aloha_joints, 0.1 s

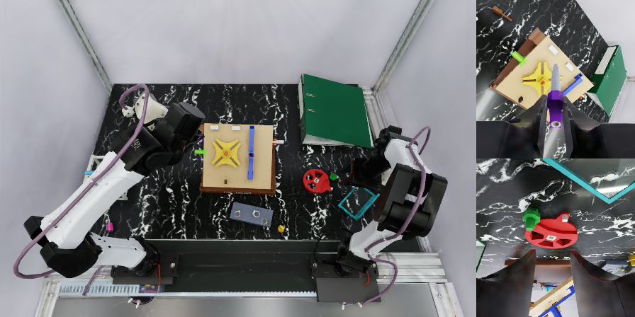R joints -22 93 60 -57 -12 79, 273 -339 80, 8 18 -98, -98 19 -5, 40. L joints -46 74 92 -67 -41 -80, 275 143 349, 82 9 -56, 47 -67 57, 17. Camera -178 10 968, 51 1 -86, 0 -100 -1
[-0.808, 1.300, 1.612, -1.163, -0.716, -1.401, 0.20, -0.382, 1.625, 1.039, -0.988, -0.205, 1.379, 0.46]

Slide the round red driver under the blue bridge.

[-0.808, 1.300, 1.612, -1.163, -0.716, -1.401, 0.00, -0.401, 1.617, 0.989, -0.961, -0.185, 1.405, 0.46]
